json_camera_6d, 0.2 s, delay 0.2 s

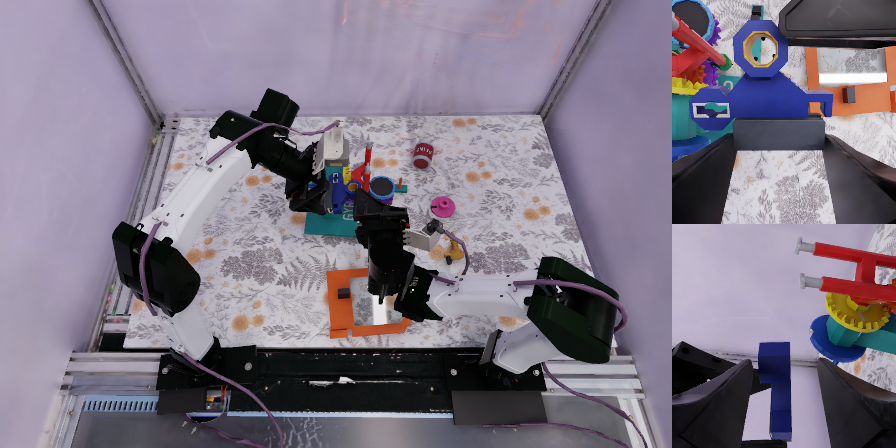R 59 -47 858, 5 -86 52, 20 51 84, 50. L -25 -59 866, 74 35 57, -1 86 -52, 62. Camera 965, -1 -51 -86
{"right": {"position": [0.059, -0.047, 0.858], "rotation": [0.979, -0.060, -0.193, 0.196, 0.514, 0.835], "gripper": 0.050}, "left": {"position": [-0.025, -0.059, 0.866], "rotation": [0.670, -0.379, -0.638, -0.007, 0.856, -0.517], "gripper": 0.062}}

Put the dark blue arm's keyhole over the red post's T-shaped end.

{"right": {"position": [0.046, -0.066, 0.863], "rotation": [0.981, -0.074, -0.179, 0.192, 0.499, 0.845], "gripper": 0.050}, "left": {"position": [-0.024, -0.059, 0.866], "rotation": [0.671, -0.380, -0.637, -0.007, 0.856, -0.517], "gripper": 0.021}}
